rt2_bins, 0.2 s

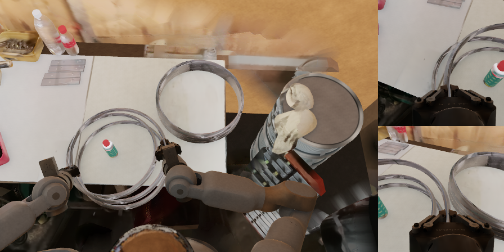R 469 47 124, 71 24 -66, 34 -94 3, 7. L 357 379 114, 52 16 -84, 35 -94 3, 8. Camera 28 -41 1259, 40 -1 -91, 3 -100 2

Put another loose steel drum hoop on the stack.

0 153 100 146 128 135 127 255 153 101 150 128 134 127 255
